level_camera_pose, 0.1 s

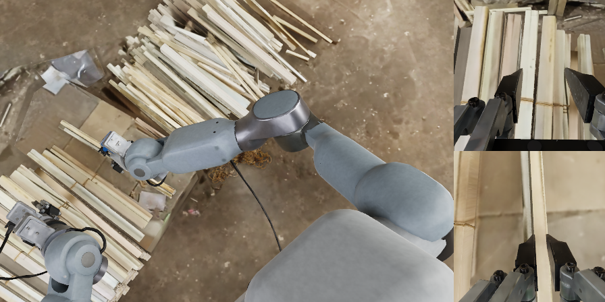R -320 1318 365, -43 86 26, 53 1 85, 12. L -453 1063 163, -61 69 39, 53 -1 85, 41. Camera 1437, 0 96 28, 100 0 0
R420830341457586526553501585012 L387766291439569539553499585041

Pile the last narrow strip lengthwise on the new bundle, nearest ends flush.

R420830342457586526553500585025
